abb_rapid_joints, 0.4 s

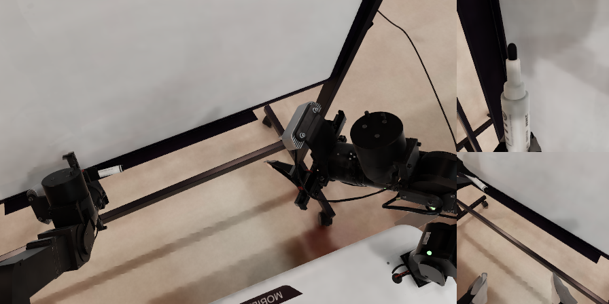R joints 36 51 33 -10 -2 -3, 248 -104 170, 65 56 -51, 66 -75 0, 49. L joints -10 99 35 25 -4 -92, 400 237 12, 74 -7 -67, 66 -6 75, 14. Camera 27 72 763, 39 -14 -91, -36 -93 -1
T_ROB_R: MoveAbsJ [36.3,51.2,32.9,-10.3,-2.3,-2.7], vmax, fine, tool0;
T_ROB_R: g_MoveTo 49.0;
T_ROB_L: MoveAbsJ [-10.2,99.1,34.8,25.2,-4.0,-92.1], vmax, fine, tool0;
T_ROB_L: g_MoveTo 14.3;

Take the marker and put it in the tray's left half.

T_ROB_R: MoveAbsJ [36.2,51.3,33.0,-10.7,-1.9,-2.9], vmax, fine, tool0;
T_ROB_R: g_MoveTo 49.5;
T_ROB_L: MoveAbsJ [-4.9,106.5,38.2,27.4,-4.2,-93.2], vmax, fine, tool0;
T_ROB_L: g_MoveTo 0.0;
